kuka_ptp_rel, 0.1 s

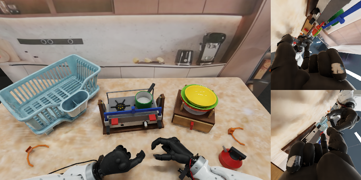R joints -69 -38 11 -83 -6 -34 -39, 329 -73 97, -20 98 -2, -98 -20 4, 20, tips -2 -137 182, -5 -162 183, -10 -140 106, 3 -137 95, 18 -130 87. L joints 62 -49 0 -81 84 37 59, 317 -5 92, 36 -70 -62, 25 -57 78, 46, tips -15 125 186, -10 184 183, -15 141 92, 4 140 85, 17 139 82. Camera 92 -13 692, 70 2 -71, 2 -100 -1

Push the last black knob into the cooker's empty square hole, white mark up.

R: PTP_REL {A1 -1.01, A2 -0.25, A3 1.26, A4 -0.32, A5 -0.48, A6 0.47, A7 0.61}
R: GRIP(25.0)
L: PTP_REL {A1 0.35, A2 -0.12, A3 -0.31, A4 0.29, A5 -0.54, A6 0.24, A7 0.68}
L: GRIP(0.2)
